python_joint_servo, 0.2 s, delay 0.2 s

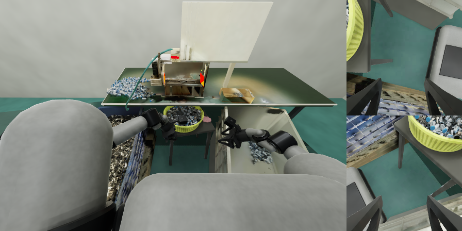R joints 31 62 19 -140 21 34 -47, 419 -197 56, 37 59 -72, 84 -54 -1, 56. L joints -20 45 -45 -121 -6 52 -49, 444 56 36, 8 -41 -91, -98 -21 1, 54. Torso joints 502. Base. Camera 64 58 588, 69 1 -72, 1 -100 0
right.servo_j([0.543, 1.082, 0.330, -2.446, 0.360, 0.601, -0.812])
right.gripper.move(0.056)
left.servo_j([-0.348, 0.782, -0.793, -2.118, -0.100, 0.913, -0.863])
left.gripper.move(0.054)
torso.move(0.502)
base.move(0.000, 0.000, 0.000)

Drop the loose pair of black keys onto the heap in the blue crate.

base.move(0.020, 0.000, 0.000)
